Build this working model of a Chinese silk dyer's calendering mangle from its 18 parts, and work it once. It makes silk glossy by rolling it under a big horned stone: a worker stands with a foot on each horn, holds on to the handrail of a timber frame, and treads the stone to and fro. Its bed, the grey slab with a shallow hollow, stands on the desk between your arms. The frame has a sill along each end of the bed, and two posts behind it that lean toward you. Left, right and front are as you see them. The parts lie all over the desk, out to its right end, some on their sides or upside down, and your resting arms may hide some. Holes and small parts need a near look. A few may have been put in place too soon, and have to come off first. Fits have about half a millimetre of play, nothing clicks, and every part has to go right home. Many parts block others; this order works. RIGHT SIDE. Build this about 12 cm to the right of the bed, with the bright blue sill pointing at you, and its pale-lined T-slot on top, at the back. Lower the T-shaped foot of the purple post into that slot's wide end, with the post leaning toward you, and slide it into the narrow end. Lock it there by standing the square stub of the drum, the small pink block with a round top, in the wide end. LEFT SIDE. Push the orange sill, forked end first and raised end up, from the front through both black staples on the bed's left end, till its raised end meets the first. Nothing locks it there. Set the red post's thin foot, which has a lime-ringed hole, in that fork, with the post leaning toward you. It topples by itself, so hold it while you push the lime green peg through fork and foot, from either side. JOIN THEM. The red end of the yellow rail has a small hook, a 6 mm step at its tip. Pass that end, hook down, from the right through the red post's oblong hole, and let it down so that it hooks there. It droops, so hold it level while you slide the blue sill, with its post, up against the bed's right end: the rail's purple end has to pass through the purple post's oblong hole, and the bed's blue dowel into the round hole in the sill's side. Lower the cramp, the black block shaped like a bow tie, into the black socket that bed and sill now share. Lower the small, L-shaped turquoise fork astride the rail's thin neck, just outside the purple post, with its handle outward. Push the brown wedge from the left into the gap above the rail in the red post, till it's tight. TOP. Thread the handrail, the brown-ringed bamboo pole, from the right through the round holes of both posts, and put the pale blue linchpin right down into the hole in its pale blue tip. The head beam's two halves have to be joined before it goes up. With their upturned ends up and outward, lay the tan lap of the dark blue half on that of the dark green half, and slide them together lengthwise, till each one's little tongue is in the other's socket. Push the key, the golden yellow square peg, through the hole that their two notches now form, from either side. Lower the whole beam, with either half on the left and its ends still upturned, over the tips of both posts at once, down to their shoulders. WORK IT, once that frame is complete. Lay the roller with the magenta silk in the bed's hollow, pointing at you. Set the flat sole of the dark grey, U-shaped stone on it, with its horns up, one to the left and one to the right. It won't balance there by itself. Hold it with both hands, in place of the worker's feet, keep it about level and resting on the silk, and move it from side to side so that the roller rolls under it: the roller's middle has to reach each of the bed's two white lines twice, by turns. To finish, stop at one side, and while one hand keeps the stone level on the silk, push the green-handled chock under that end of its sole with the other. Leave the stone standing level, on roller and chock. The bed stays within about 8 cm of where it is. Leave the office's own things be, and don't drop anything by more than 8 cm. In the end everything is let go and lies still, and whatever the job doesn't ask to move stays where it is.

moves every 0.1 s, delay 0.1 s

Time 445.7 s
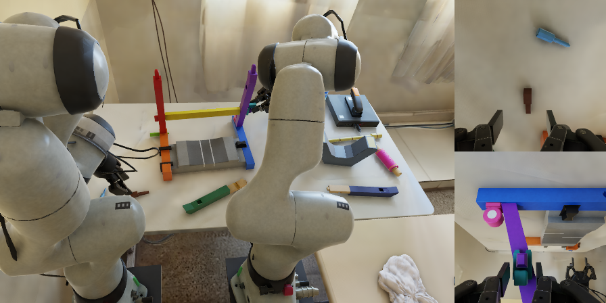C548 R537694484415550484520502402035e552596404 L438714403536592514464500593058e441558332

hold
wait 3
L503510502
L506519503
L508525504
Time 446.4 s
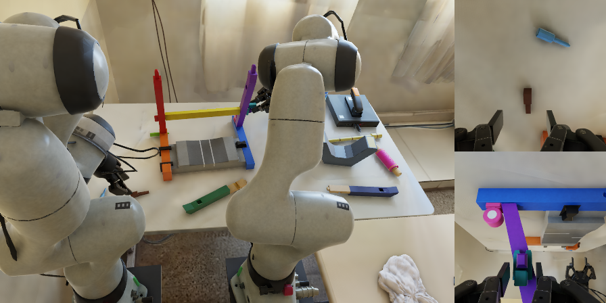C548 R537694484415550483520502402035e552596404 L438714403536592514464500593058e441558332

L508527503
L508529503
L508528506
L508526508
